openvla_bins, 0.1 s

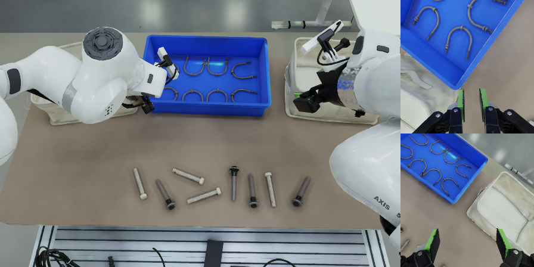R 253 -109 702, -13 -18 97, 81 -59 0, 86. L -158 -97 885, 5 17 98, 52 83 -17, 25. Camera 853, -2 -49 -87

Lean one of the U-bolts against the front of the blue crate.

128 128 128 128 128 128 255 133 121 135 123 126 141 73
